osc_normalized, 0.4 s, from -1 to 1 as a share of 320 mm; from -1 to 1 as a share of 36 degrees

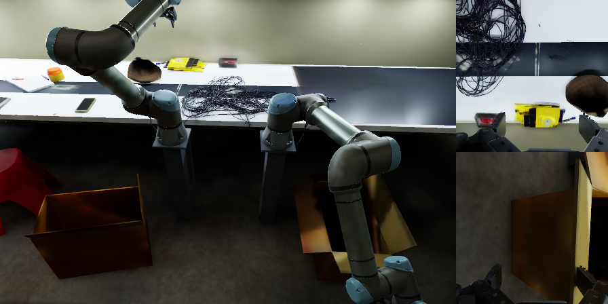R -519 -638 292, 65 0 -76, 76 0 65, 88. L 372 322 1044, 50 -1 -87, 0 100 -1, 87. Camera -1049 -74 1419, 77 4 -64, 5 -100 0

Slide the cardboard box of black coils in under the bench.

[-0.009, 0.000, -0.064, 0.000, 0.000, 0.000, -1.00, 0.000, 0.000, 0.000, 0.000, 0.000, 0.000, -0.99]
